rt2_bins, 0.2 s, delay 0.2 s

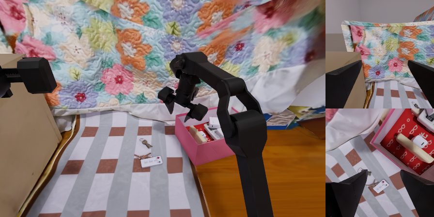R 447 -101 159, 20 11 -97, -56 -80 -21, 62. L 246 271 445, 100 9 4, 9 -100 -1, 86. Camera -121 -22 569, 84 -2 -55, -3 -100 0

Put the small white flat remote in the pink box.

0 118 147 134 136 131 125 70 128 128 128 128 128 128 0
